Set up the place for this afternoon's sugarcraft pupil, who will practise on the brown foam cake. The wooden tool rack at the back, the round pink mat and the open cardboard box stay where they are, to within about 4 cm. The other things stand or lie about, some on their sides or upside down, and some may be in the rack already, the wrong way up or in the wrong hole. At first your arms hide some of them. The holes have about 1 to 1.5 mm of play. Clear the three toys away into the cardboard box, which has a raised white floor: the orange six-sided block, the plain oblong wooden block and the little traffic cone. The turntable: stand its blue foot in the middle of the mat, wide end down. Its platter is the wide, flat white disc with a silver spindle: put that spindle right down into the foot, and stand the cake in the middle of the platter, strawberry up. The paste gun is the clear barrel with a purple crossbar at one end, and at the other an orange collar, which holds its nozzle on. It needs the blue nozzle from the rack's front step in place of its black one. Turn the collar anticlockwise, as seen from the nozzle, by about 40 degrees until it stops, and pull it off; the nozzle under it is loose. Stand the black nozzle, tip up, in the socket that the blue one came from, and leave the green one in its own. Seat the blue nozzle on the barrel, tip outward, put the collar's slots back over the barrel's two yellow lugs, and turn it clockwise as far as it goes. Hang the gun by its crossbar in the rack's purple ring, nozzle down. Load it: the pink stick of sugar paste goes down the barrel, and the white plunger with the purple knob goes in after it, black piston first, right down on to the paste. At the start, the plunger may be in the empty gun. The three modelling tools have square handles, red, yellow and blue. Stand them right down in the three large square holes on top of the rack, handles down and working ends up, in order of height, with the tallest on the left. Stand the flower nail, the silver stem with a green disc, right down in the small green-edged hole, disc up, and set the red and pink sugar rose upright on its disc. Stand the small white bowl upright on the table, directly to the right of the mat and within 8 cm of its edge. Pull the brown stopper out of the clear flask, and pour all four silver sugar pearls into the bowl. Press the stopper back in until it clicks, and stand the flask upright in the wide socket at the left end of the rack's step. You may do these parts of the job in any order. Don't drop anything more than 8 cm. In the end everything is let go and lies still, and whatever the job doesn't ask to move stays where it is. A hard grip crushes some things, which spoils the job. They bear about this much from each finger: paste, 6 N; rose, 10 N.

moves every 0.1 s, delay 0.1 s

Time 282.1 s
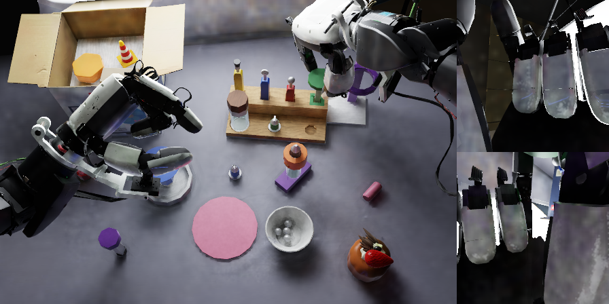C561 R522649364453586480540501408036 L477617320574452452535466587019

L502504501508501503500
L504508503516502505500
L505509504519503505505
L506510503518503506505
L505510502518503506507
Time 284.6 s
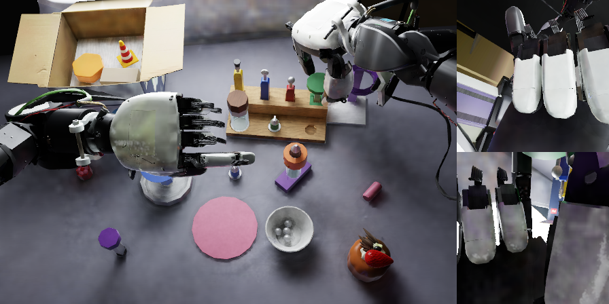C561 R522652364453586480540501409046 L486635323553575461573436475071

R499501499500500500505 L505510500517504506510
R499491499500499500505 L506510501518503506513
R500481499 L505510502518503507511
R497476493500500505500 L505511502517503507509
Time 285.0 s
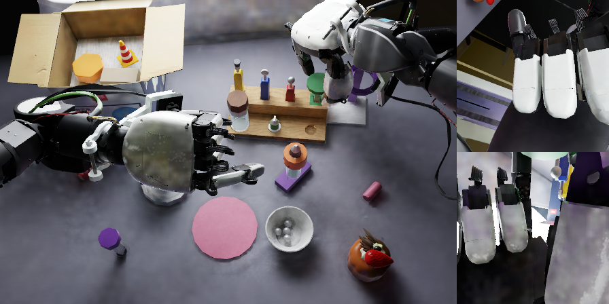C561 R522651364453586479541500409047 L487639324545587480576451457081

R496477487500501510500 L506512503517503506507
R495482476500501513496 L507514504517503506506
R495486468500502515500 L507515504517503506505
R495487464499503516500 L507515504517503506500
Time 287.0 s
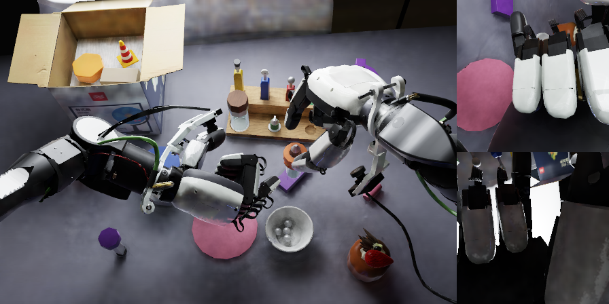C561 R511646335414550490512501401048 L494658334524583550573518434087

R499506499 L503504501
R499503500 L501503501
hold
hold
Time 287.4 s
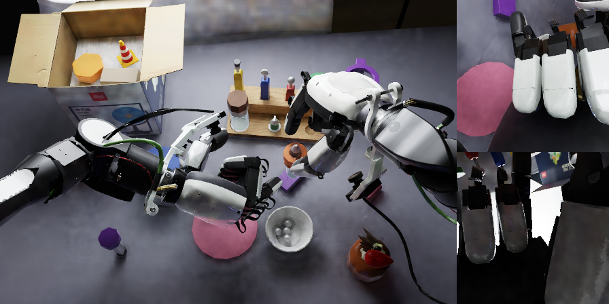C561 R511648334414549490511499401048 L494660335524582552573520434087

hold
L501501499
hold
hold
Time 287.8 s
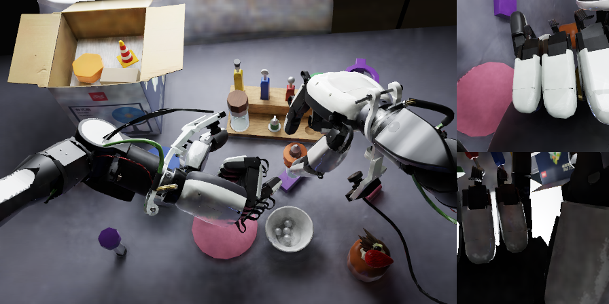C561 R511648334413549490511500401048 L494660335524582552573520434087

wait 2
R500507500 L504503503
R500512499 L506505506
R500512499 L506504505
R500510499 L504503504500501500500
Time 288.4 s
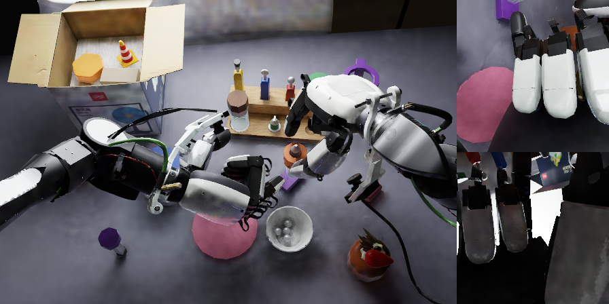C561 R511651334413549491511500401048 L496661336524582552573520434087

R500509500 L503504502
R501510499 L502504502
R500509499499501500500 L503503502
R500506499 L502502501
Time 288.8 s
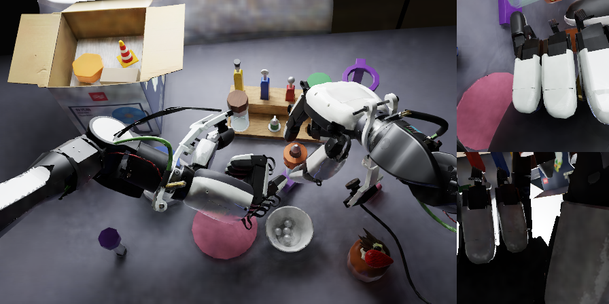C561 R511654334413549491511500401048 L497662337524582552572520434087

R500504500 L501504500
R500504500 L500506500
R500503500500500500475 L500505499
R500501500500500500475 L500505499
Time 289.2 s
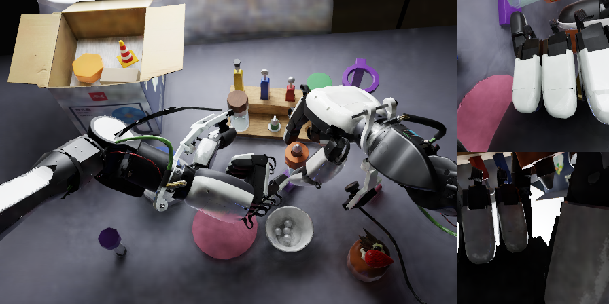C561 R511656334413549491510499401044 L497663337526582552572520433087

R500500500500500500484 L500505499
R500500500500500500494 L499505499
R500500500500500500494 L499504499
R500500500500500500494 L499504499
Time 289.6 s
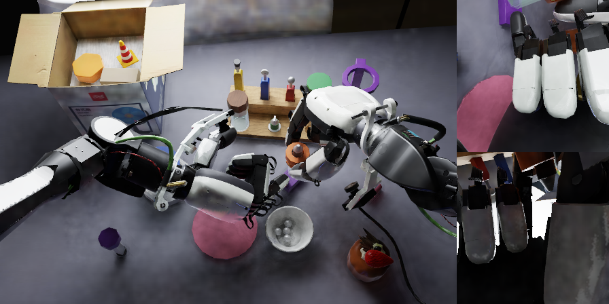C561 R511656334413549491510499400032 L497663337526582552572519433087

R499499500500493500504 L499504499
R499499500500487500500 L499504499
R501501501499485499500 L499504499
R502501503499485499500 L500504499
R502500504499486500500 L499503499
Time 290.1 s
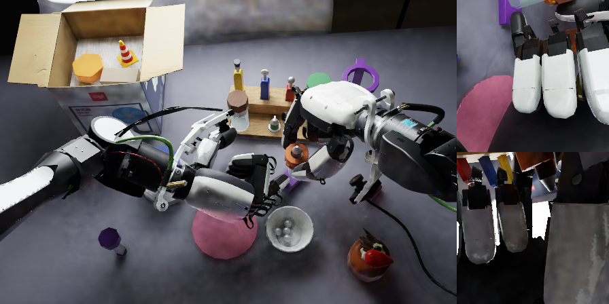C561 R510656333416549475528500404032 L497663337526582552572519433087

R502500505500485500500 L499503499
R501500504501484500500 L499503500
R500500504501483500500 L499503500
R499499504500484501500 L499503499
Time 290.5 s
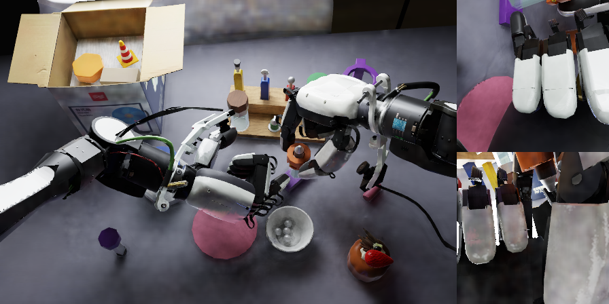C561 R511656333424550458548498412032 L498663337526582552572519433087

R497498503500483502500 L499502499
R496498502501483502500 L499502499
R496499502501483501500 L499502499
R496498502500483501500 L499502499
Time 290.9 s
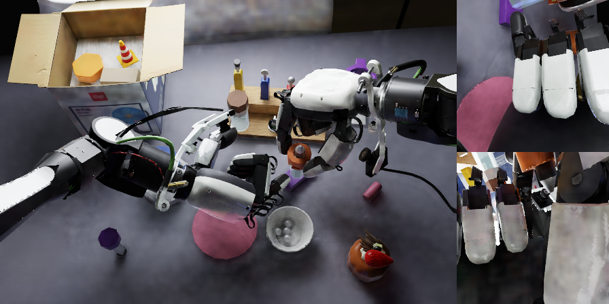C561 R511656333436549441567499426032 L498663337526582552572519434087

R496498502500483501500 L499502499
R496498502500490501500 L499502499
R497498501500496501500 L499502499
R498499501 L499502499
